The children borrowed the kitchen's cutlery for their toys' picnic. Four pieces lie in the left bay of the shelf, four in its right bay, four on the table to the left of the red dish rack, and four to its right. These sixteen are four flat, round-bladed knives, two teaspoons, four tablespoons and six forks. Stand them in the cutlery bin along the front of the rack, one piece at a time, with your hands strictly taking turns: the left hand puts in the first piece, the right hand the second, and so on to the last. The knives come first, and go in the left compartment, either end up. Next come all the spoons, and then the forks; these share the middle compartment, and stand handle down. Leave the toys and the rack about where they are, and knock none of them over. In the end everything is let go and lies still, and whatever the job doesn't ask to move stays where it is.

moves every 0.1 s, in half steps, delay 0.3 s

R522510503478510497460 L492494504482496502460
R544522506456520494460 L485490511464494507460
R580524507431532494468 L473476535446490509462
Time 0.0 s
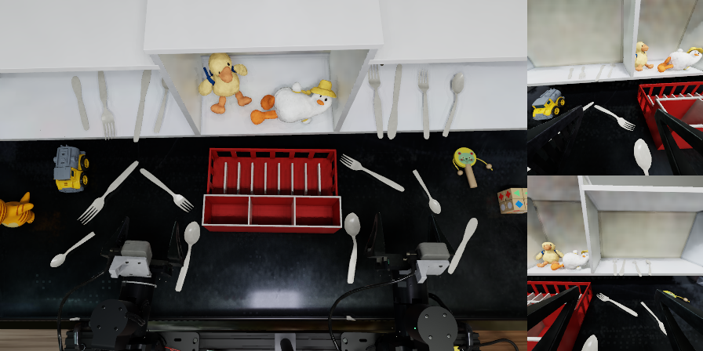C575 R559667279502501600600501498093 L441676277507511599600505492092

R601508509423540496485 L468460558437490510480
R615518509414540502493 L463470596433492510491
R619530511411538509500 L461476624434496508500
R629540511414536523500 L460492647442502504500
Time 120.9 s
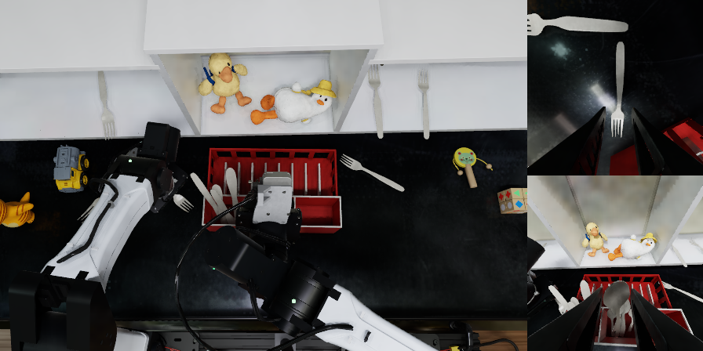C575 R497659291499547588600506498034 L438702300480597516560499580033

R503576488498502489500
R505552489500502490500
R506536492500502490500
R506532492500502490500
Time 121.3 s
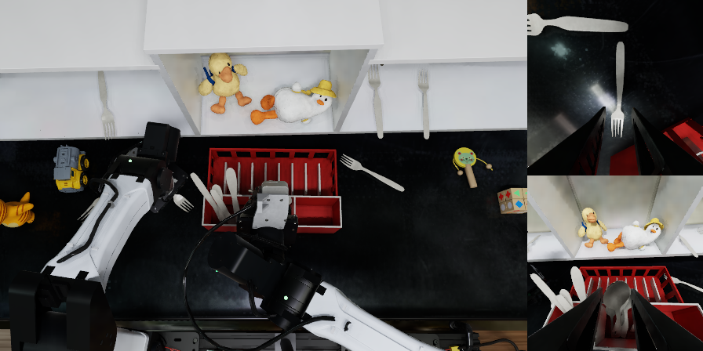C575 R496670290499548588600504498034 L438702300480597516560499580033

R506532492500502490500
R506532492500502490500
R507526493500502493500
R505516496
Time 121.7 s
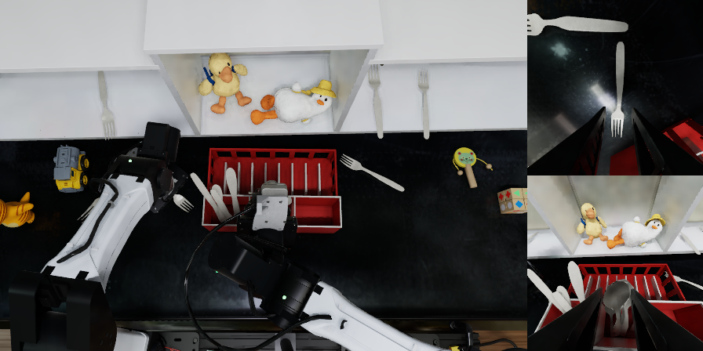C575 R496672290500548588600504498034 L438702300480597516560499580033

R503506499
hold
hold
hold
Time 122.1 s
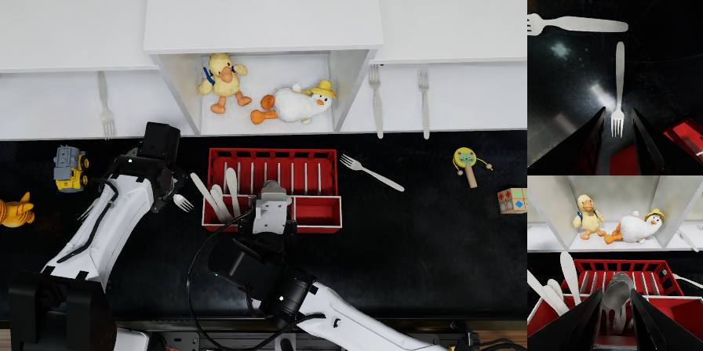C575 R497675289502548588600501498034 L438702300480597516560499580033

hold
R500500500500500500514 L499520497498502499500
R500500500500500500511 L500540493
R499482484500500500506 L500554486
R498466467 L499564477492502502500
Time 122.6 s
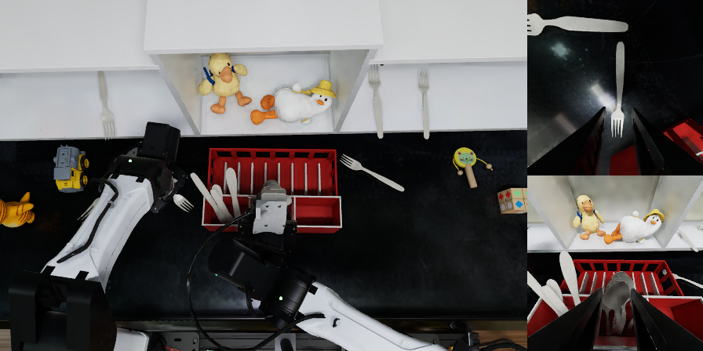C575 R497675289502547588600501497039 L438702300480597516560499580033

R502432458500500500500 L499560477492502502500
R503388461504500508500 L499558480490502500500
R542370507497504493500 L498554479487502501500
R582380547489506470500 L499548480489502502500
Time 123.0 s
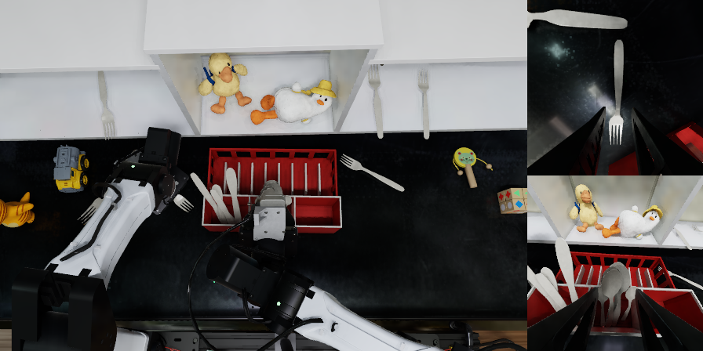C575 R500677284506551586599490499046 L438706300480596520560496580033

R618422579472502449495 L498540482489502502500
R630460587456492436495 L498536482489502502500
R625510576433474435491 L498534482489502502495
R612546567414458438491 L500534483489502502495
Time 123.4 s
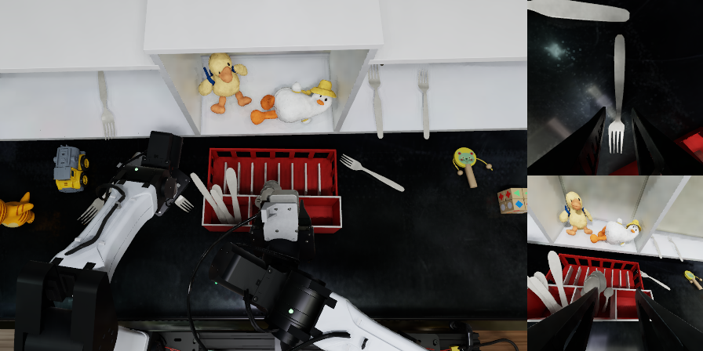C575 R512661288520554581596474494044 L438709300480596520560496580033

R595590553398440454494 L500532483490502500491
R583610545391430471500 L499526484492502502491
R574618537393418500500 L498514492494502501491
R571618534399412520500 L499510494496502499491
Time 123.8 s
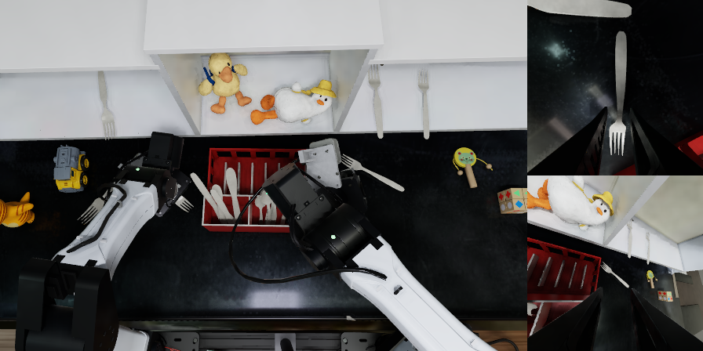C575 R537668300539573557582445515033 L438711299480596517560499580025

R562610530418410541500 L502510494497502498492
R549600531437412556500 L503508495497500498493
R528574529462424559500 L503508495497500498495
R514552529480434557500 L503508495497500498495
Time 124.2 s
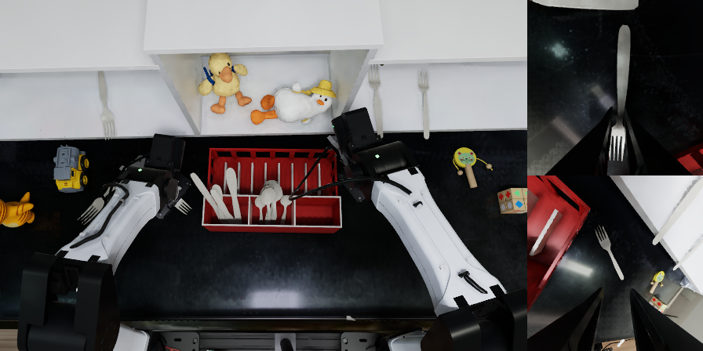C575 R556691305528595517570468564033 L437712298478596517561500579012

R491518523494452544500 L504494498498500496495
R481496524503468531500 L503478502498500496506
R478484521507480522500 L504460505
R482482519506488516500 L505440513
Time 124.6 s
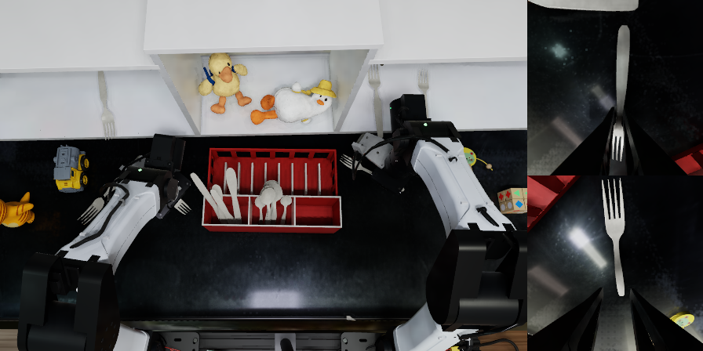C575 R565704306503600500554498584033 L437712298478596517561500579011

R488482518505492513500 L507432525508500496500
R490484518506494512500 L506428531512500496500
R492488512503498509500 L505438528514500497500
R495494504500500507500 L505446528515500496500
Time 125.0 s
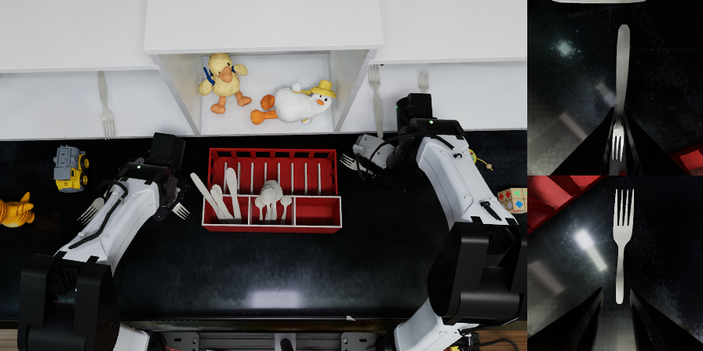C575 R563703308498600502548500588033 L437709296478597510561505579011

R498496503 L505452525515500496500
L505454525515500496500
L505454525515500496500
L505454525515500496500
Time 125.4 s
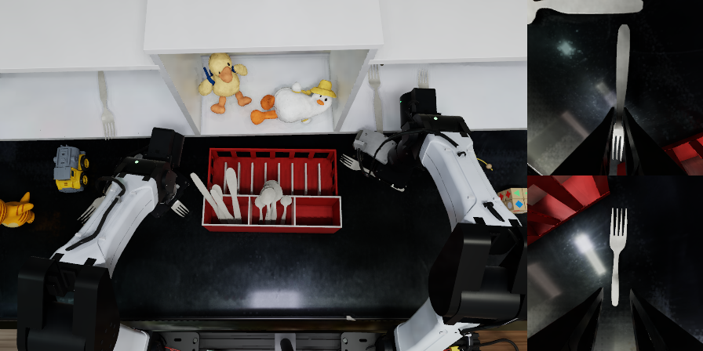C575 R562702310493600504546500589033 L437707296478597510561506579011

L502460521512500496500
L501478513507500497500
L499494502
hold
